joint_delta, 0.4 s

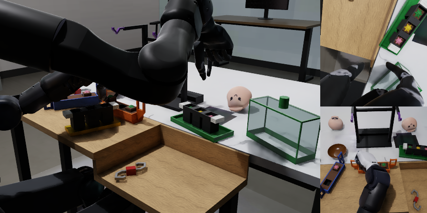R joints -56 -49 26 4 -31 13 65, 523 -304 199, 0 -1 -100, 94 33 0, 35, tips -3 93 169, -5 146 186, -15 93 120, -33 96 122, -55 97 119. L joints -32 -16 -13 6 133 9 -61, 497 72 52, 12 39 -91, 99 -1 13, 26, tips -1 110 159, 0 160 167, 8 104 106, 27 105 107, 46 109 110. Camera -155 -801 418, 67 66 -34, 70 -72 -1

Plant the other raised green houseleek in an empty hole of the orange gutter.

R500500500500500500500505t500501500i500500500 L499499501502500500500514t500499500i500500500
